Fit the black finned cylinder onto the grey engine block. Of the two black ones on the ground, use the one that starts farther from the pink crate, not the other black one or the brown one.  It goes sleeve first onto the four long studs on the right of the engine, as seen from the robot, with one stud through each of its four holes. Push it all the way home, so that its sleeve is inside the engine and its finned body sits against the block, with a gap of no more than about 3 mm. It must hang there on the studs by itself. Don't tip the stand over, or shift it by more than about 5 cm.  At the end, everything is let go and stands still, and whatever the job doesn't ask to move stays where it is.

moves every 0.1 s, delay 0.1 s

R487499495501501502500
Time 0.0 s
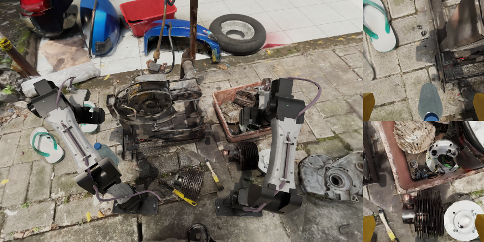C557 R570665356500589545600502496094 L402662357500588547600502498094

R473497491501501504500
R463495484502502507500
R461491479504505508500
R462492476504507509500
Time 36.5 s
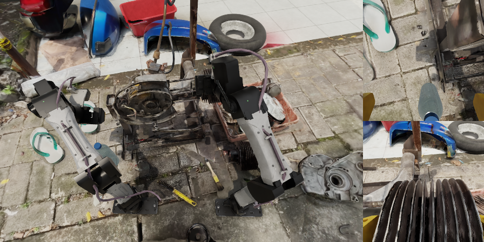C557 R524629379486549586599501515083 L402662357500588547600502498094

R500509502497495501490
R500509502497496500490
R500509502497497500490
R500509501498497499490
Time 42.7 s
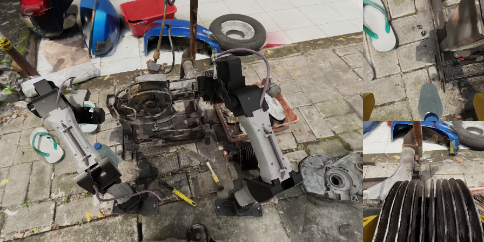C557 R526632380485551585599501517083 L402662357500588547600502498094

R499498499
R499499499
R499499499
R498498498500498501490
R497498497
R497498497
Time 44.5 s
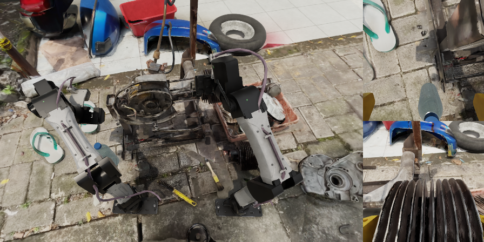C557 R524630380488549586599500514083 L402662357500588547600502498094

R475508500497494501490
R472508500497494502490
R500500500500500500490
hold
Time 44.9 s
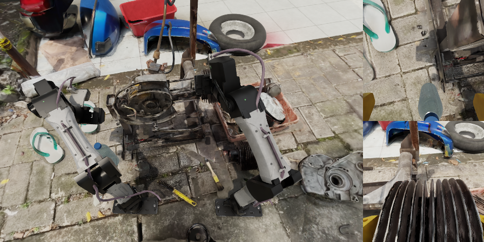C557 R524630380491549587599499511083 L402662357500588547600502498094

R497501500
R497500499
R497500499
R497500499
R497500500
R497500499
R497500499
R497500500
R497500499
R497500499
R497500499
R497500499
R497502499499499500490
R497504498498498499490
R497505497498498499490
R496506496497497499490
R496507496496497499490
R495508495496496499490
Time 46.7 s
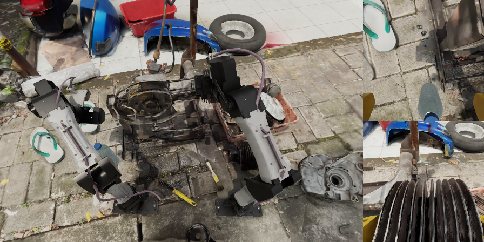C557 R524630379490549586599499512083 L402662357500588547600502498094

R495509496496496499490
R494510496496496499490
R494510496496496498490
R494511495495496498490
R494511495495496498490
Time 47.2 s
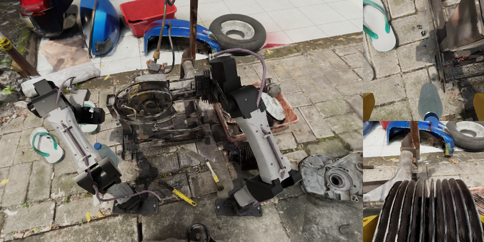C557 R524630379490550586599499512083 L402662357500588547600502498094

R494510496496496498490
R495508498497497498490
R496508498497497498490
R495507498498497498490
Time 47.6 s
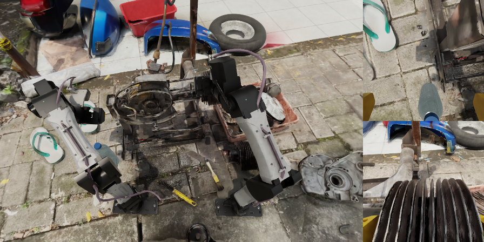C557 R524631378489551585599499513083 L402662357500588547600502498094

R495507498498497498490
R496508498497497498490
R496508498497497498490
R494510499497497498490
R493512501496497498490
R493512501496497498490
R491513502496496498490
R490513503496496498490
R489513503496495499490
R487513503496494499490
R486513502496494500490
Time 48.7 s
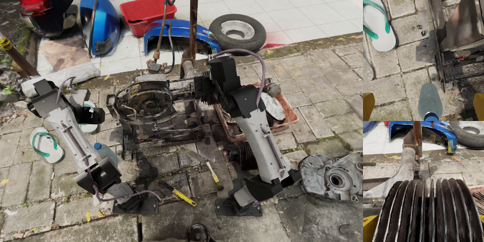C557 R523631379488551585599500514083 L402662357500588547600502498094

R486512502496494500490
R487511501496495500490
R488510500497497499490
R488510499498498498490
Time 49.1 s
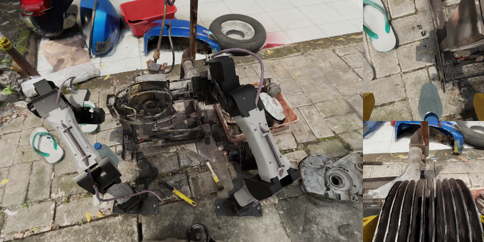C557 R520631379483552584598502518083 L402662357500588547600502498094

R487509499498498498490
R490510499498499498490
R491510500
R492509500
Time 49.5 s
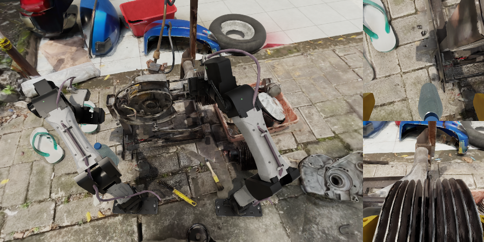C557 R517631378481551584598503521083 L402662357500588547600502498094

R493509500498502498490
R493508501
R493507500499502498490
R493506500
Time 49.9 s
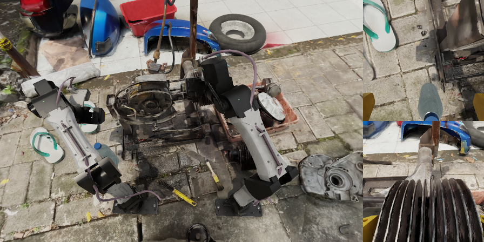C557 R514632378480551584598503521083 L402662357500588547600502498094

R493506500500502498490
R493505500500502498490
R494506501500503497490
R494505501500503498490
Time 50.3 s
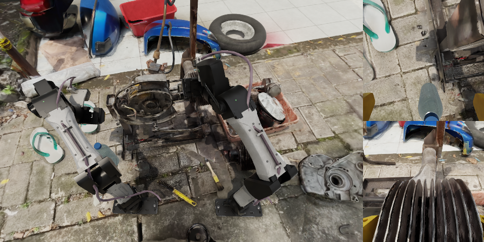C557 R512631377480551584598503522083 L402662357500588547600502498094

R494504500500503498490
R495503500500503498490
R495503501500503497490
R496503501500504497490
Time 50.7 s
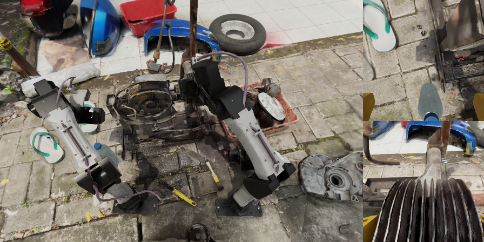C557 R508631377478550584597504523083 L402662357500588547600502498094

R497503501500504497490
R499503500500505497490
R502503500500505497490
R504503501500505497490
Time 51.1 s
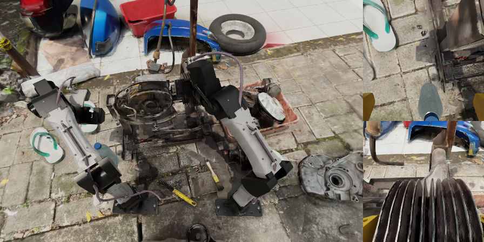C557 R505631377478550584597505523083 L402662357500588547600502498094

R506503501500505496490
R507503502500505496490
R507504502500505496490
R507504502500505496490
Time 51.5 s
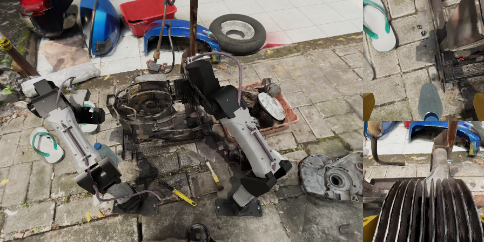C557 R505631377478550584597505523083 L402662357500588547600502498094

R507503502500505496490
R507503501500504496490
R505503501500503497490
R503502501
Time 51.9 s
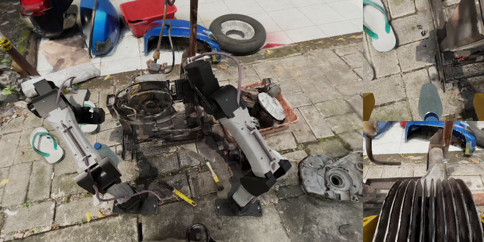C557 R506632377482550584598502520083 L402662357500588547600502498094

R502502500
R502502500
R501502501
R500512501497500497490
R498522502494499495490
R497531502491499494490
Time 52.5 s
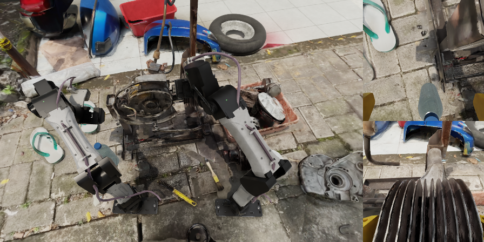C557 R506632377482551584598502520083 L402662357500588547600502498094

R495540503488498492490
R495539503489498492490
R494538503489498492490
R494538503489498492490
R495538503489498492490
R494538503489498492490
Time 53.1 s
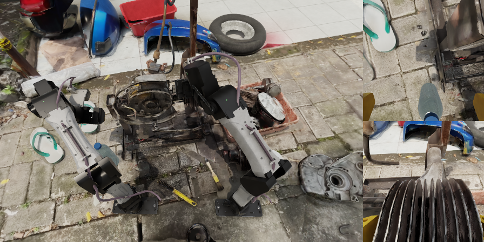C557 R506632377483551584598502519083 L402662357500588547600502498094

R494538503489498492490
R494537503489498492514
R494537503490498492512
R494536503490498493510
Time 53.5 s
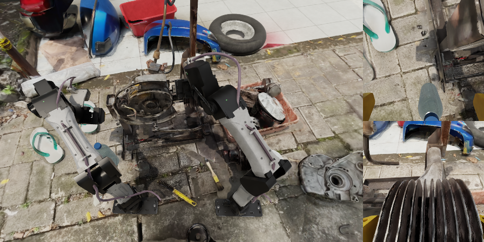C557 R508629377484547587599503517093 L402662357500588547600502498094

R491546502486496492500
R489547502485495492500
R488543503487496493500
R490518498495497497500
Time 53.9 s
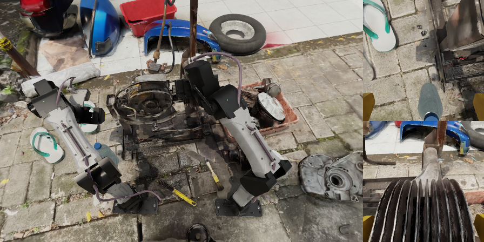C557 R507633377485552584598500518093 L402662357500588547600502498094

R494495490501499500500
R498480481503499502500
R502467472504498506500
R509460466503492510500
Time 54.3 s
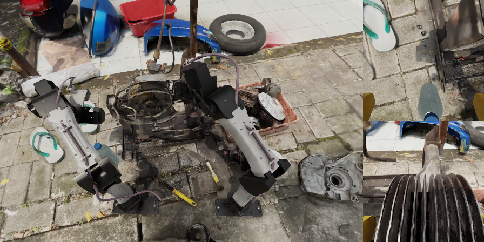C557 R506632373485554583598497520093 L402662357500588547600502498094

R516454465504487514500
R516461467504481517500
R515468472504477518500
R507481476503474517500
